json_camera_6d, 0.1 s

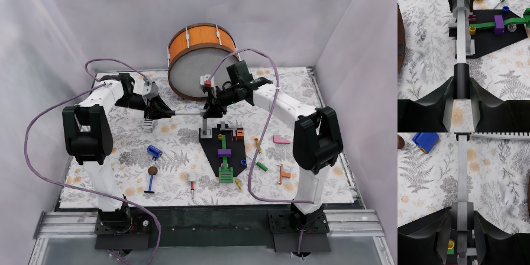R 25 -80 854, -85 26 46, 2 -86 51, 28. L -116 -77 861, 97 14 21, -2 87 -49, 20. Camera 853, -2 -51 -86
{"right": {"position": [0.025, -0.080, 0.854], "rotation": [-0.525, -0.441, -0.728, 0.017, -0.860, 0.510], "gripper": 0.028}, "left": {"position": [-0.116, -0.077, 0.861], "rotation": [0.254, -0.474, -0.843, -0.020, 0.869, -0.495], "gripper": 0.020}}

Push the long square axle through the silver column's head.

{"right": {"position": [0.025, -0.080, 0.854], "rotation": [-0.525, -0.442, -0.728, 0.017, -0.860, 0.510], "gripper": 0.000}, "left": {"position": [-0.106, -0.077, 0.860], "rotation": [0.237, -0.477, -0.846, -0.027, 0.868, -0.497], "gripper": 0.000}}
